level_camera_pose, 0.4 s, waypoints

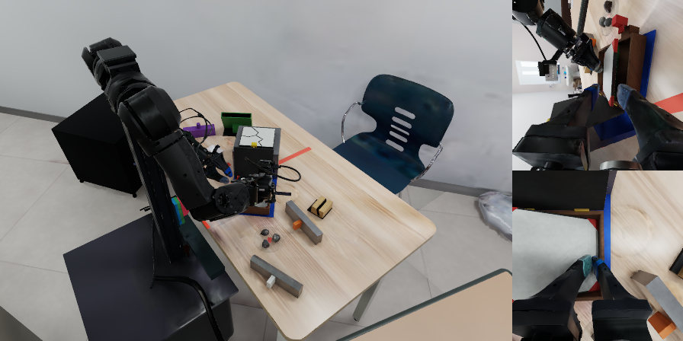R 28 789 728, 8 81 58, 99 -1 -11, 0. L -93 747 768, 78 37 -50, -41 91 3, 26. Camera 825, 0 68 73, 100 0 0
R507697432508581558599499489000 L477687442578537450459591503026

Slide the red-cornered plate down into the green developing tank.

R507697432507581558599499489000 L477687442578537449459591503024
